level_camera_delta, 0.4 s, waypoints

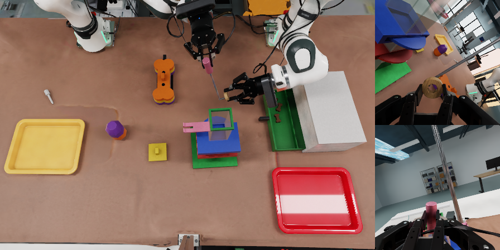R 48 604 435, 9 3 -100, -96 26 -8, 22. L 147 835 447, -92 39 -9, -37 -76 53, 42. Camera 1039, -2 93 35, 100 2 0

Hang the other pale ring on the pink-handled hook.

R503497502500500499478 L489511495499501500499
